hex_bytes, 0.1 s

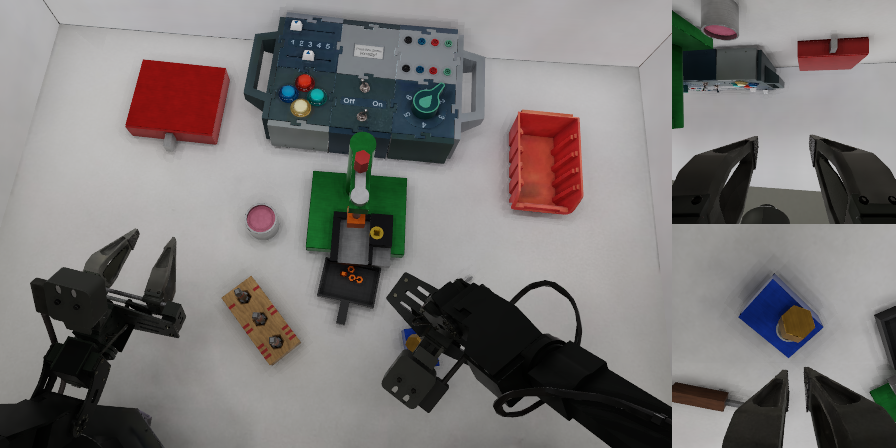R 148 689 59, 2 100 2, -80 1 61, 9. L -225 590 154, 23 31 92, -97 0 24, 45. Camera 774, 1 96 29, 100 -1 0

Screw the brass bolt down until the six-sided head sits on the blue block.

83C80B8088567447D1743800800800800800800556
